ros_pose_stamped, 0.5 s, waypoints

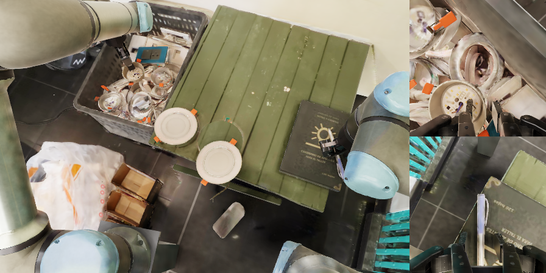R 344 -227 35, 0 0 -100, -30 96 0, 40. L 632 464 -101, -16 -11 -98, 80 56 -19, 28. Camera 77 3 765, 34 15 -93, 18 -98 -9
right_pose: {position: {x: 0.3437, y: -0.2273, z: 0.0353}, orientation: {x: 0.149, y: -0.989, z: -0.002, w: 0.001}}
right_gripper: {position: 0.0395}
left_pose: {position: {x: 0.6323, y: 0.4642, z: -0.1010}, orientation: {x: -0.459, y: -0.883, z: 0.086, w: 0.044}}
left_gripper: {position: 0.0281}

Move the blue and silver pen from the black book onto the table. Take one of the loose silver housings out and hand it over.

right_pose: {position: {x: 0.3438, y: -0.2281, z: 0.0347}, orientation: {x: 0.150, y: -0.989, z: -0.002, w: 0.001}}
right_gripper: {position: 0.0358}
left_pose: {position: {x: 0.6321, y: 0.4642, z: -0.1054}, orientation: {x: -0.459, y: -0.883, z: 0.086, w: 0.044}}
left_gripper: {position: 0.0251}
